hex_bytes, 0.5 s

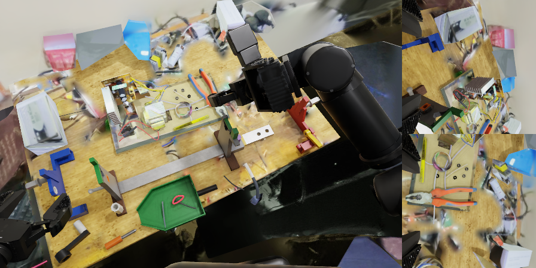R 75 663 426, -26 82 50, 88 -1 47, 82. L -341 636 148, 6 59 81, 100 0 -7, 82. Camera 823, 0 91 41, 100 0 0

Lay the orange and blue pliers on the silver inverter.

7D17B7A5B84677C7CD000800800800800800800000
